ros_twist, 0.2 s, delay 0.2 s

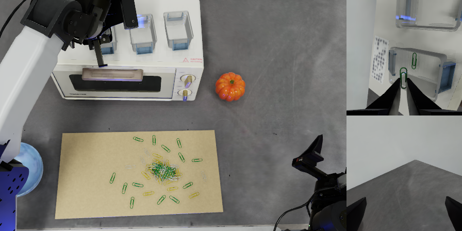R 210 -403 197, 91 -40 -7, -41 -86 -30, 88. L 465 103 276, 61 -3 -79, -78 -17 -60, 6. Camera -5 2 857, 41 -8 -91, -3 -100 7

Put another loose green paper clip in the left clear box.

right_twist: {linear: {x: 0.000, y: 0.000, z: 0.000}, angular: {x: 0.00, y: 0.00, z: 0.00}}
right_gripper: {position: 0.088}
left_twist: {linear: {x: 0.001, y: 0.000, z: -0.043}, angular: {x: -0.01, y: -0.01, z: 0.00}}
left_gripper: {position: 0.000}
